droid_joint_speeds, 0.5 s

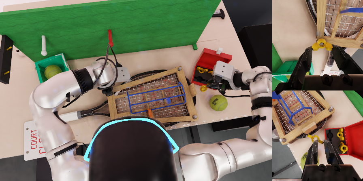R joints -24 -88 25 27 38 2 76, 251 -310 88, 24 50 -83, 88 -47 -2, 15. L joints -106 39 -96 3 -61 71 -40, 280 79 74, 0 0 -100, -98 -22 0, 45. Camera 59 -4 692, 31 -4 -95, -11 -99 0

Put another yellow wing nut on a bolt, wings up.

[-0.39, 0.08, 0.42, 0.31, -0.02, -0.77, 0.45, 1.00, -0.01, -0.01, -0.02, 0.02, -0.02, -0.01, 0.01, 1.00]
